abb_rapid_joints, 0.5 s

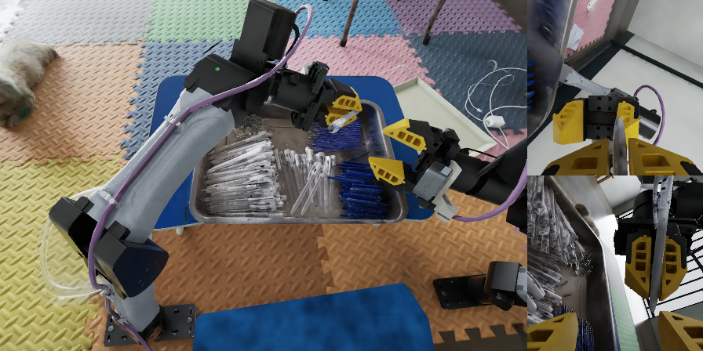R joints 52 68 54 10 -9 -64, 228 -60 133, 47 88 -5, 42 -17 89, 47. L joints -38 112 121 -38 61 -90, 290 -16 155, -22 -95 -24, 38 -30 87, 7. Camera 20 170 474, 45 -8 -89, -9 -99 5
T_ROB_R: MoveAbsJ [52.3,67.8,54.4,10.2,-9.2,-63.8], vmax, fine, tool0;
T_ROB_R: g_MoveTo 47.2;
T_ROB_L: MoveAbsJ [-38.5,112.1,120.6,-37.8,61.2,-89.9], vmax, fine, tool0;
T_ROB_L: g_MoveTo 7.5;

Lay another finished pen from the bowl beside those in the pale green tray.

T_ROB_R: MoveAbsJ [53.2,67.4,54.3,16.1,-7.1,-61.6], vmax, fine, tool0;
T_ROB_R: g_MoveTo 48.2;
T_ROB_L: MoveAbsJ [-39.4,113.7,119.8,-34.3,61.9,-92.7], vmax, fine, tool0;
T_ROB_L: g_MoveTo 0.0;
